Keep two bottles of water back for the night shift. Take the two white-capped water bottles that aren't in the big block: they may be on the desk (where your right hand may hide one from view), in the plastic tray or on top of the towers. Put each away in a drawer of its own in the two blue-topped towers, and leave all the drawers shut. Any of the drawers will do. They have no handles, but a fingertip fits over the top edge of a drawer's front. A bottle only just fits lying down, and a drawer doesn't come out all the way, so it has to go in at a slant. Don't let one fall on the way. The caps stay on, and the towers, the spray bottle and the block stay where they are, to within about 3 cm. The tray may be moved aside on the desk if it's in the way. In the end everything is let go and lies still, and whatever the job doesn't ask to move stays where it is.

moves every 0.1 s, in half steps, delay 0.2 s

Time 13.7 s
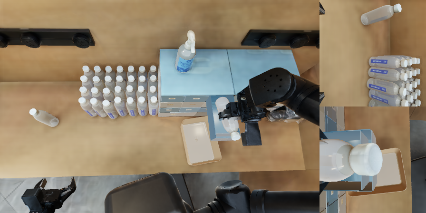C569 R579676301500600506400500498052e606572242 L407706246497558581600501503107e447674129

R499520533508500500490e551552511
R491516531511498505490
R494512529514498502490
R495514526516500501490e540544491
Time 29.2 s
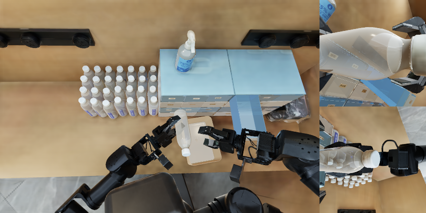C569 R547670281418550528459414531088e629612201 L535683300578483560543584468053e431701206

L504496501
L504496501
L502494501
L502492499
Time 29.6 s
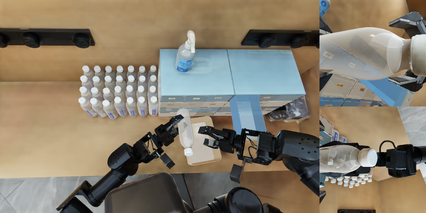C569 R547670281418550528459414531088e629612201 L537682300580483558541585468053e432701208

L502494499
hold
hold
hold
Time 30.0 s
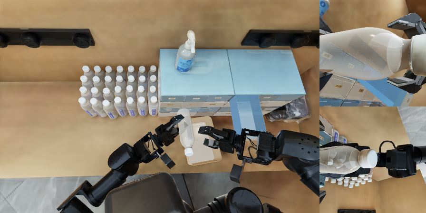C569 R547670281418550528459414531088e629612201 L537682300580483558542585468053e433701209

hold
R484510504502500501500
R471520508
R456524508502500501500
R451526511
R454522507
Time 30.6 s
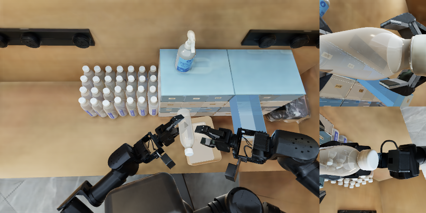C569 R543672283419550530459414530088e630613204 L537682300579483558542585468053e433701208

R461520505
R477514502500498500460
R488506499500498500460
R496502499500500500463
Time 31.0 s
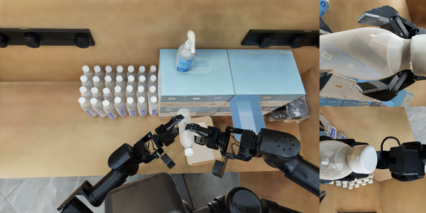C569 R536677285418549530459414530082e632616211 L537682300579483558542585468053e433701208

R497502497500500500482
R497500497499500502488
R499500498499500502488
R499500498500500500488
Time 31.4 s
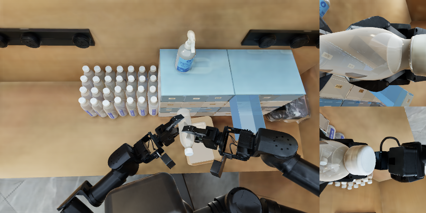C569 R535677286418550530459414530053e633617213 L537682300579483558542585468053e433701208

hold
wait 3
L500500500500500500536
L498500499500500500536
L498506501499500502527
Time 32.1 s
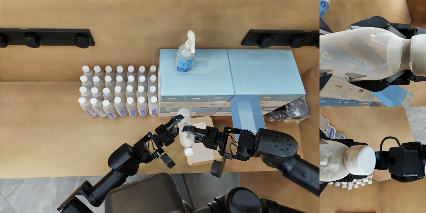C569 R535677285418549530459414530053e633617213 L537681300579482558542585468056e433701208

L497510503499498502510
R522490504500496492490 L471514485
R543480508501494482490 L447518466
R581460523503492468490 L418522445e420482439
